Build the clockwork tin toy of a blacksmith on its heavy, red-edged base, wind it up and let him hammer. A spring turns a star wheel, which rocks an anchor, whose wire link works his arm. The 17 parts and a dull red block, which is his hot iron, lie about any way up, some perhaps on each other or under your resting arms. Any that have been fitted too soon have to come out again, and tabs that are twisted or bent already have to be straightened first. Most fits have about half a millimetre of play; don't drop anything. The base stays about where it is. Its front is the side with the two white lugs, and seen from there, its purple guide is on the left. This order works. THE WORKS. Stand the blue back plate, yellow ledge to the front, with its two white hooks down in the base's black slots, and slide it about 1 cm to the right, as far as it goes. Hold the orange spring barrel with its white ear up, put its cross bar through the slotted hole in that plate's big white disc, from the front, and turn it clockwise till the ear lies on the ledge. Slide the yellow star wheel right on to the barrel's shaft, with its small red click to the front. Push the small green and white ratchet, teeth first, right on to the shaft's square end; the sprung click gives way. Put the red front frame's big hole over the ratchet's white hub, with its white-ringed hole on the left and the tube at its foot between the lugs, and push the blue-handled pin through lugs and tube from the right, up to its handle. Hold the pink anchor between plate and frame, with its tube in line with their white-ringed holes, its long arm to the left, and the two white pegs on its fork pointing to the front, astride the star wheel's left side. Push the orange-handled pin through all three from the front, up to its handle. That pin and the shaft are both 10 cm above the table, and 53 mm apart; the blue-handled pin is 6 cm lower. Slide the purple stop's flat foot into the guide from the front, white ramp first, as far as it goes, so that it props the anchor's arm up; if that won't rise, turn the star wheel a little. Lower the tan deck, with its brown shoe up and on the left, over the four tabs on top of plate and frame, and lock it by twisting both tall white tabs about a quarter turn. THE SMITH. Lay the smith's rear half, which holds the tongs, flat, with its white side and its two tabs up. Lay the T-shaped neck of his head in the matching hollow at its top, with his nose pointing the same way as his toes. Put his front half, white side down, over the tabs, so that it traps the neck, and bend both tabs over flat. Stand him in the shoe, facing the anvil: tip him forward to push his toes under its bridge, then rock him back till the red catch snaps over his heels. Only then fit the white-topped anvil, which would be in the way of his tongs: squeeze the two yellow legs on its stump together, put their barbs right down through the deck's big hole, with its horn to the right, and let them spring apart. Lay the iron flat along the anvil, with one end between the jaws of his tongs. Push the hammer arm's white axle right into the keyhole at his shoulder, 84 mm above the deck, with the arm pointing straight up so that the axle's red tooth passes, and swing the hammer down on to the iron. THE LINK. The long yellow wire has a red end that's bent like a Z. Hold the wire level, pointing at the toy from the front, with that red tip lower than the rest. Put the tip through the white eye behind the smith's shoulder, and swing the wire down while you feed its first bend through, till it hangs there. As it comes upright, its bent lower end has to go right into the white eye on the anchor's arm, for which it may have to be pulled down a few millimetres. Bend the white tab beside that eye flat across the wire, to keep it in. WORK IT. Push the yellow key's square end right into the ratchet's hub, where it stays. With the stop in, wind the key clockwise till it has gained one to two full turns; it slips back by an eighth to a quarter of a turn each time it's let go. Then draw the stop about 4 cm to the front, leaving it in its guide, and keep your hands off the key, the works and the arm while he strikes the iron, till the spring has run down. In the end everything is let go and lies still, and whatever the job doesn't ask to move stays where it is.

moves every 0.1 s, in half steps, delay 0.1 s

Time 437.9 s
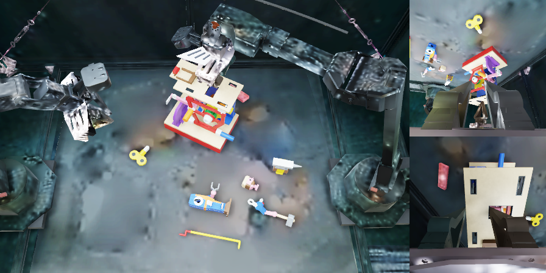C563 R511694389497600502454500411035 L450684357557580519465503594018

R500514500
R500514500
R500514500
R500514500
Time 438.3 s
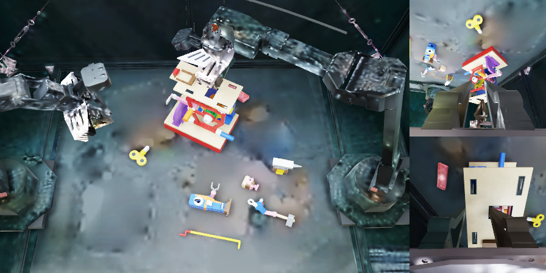C563 R511696390497600502454500411035 L450684357557580519465503594018

R500514500
R500512500
R500510500
R501508499
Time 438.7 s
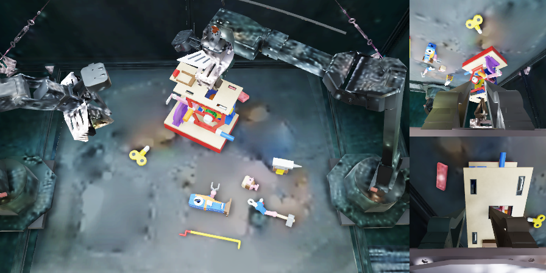C563 R511697390497600502454500411035 L450684357557580519465503594018

R500506500
R500504500
R500504500
R500504500
R500504500
R500504500
R500504500
R500504500
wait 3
R500506500
R500510500
R500512500
R500512500
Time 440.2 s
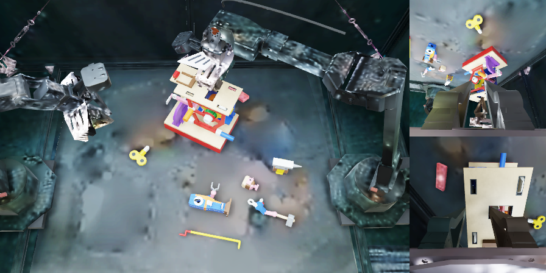C563 R511698389497600502455500411035 L450684357557580519465503594018

R499512501
R499510501
R499512501
R500514500
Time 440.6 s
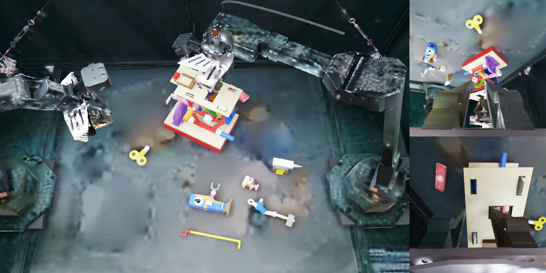C563 R511700389497600502455500411035 L450684357557580519465503594018

R499512501
R499508501
R500506500
R500506500
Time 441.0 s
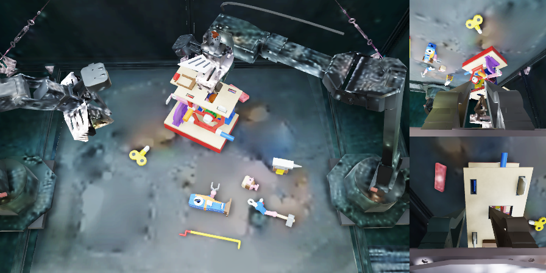C563 R511701389497600502455500411035 L450684357557580519465503594018

R499504501
R500504500
R499504501
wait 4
R500502500
R500506500
R500508500
R500512500
R500510500
R500508500
R500508500
